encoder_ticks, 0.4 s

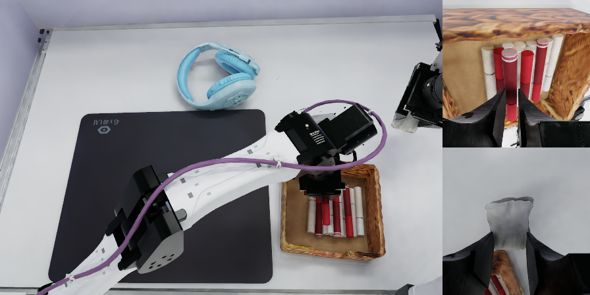R joints -11 100 79 -43 2 13, 388 -373 117, 43 -12 -89, -38 -92 -6, 37. L joints -61 143 134 -59 0 -58, 243 -196 63, 17 -33 -93, -8 -94 32, 13. Camera 10 -17 737, 44 5 -89, 2 -100 -4
1925,3183,2950,1560,2073,2193,37,1351,3671,3574,1373,2052,1385,13

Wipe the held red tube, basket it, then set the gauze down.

1906,3228,2845,1656,2110,2146,0,1350,3678,3558,1343,2062,1391,0
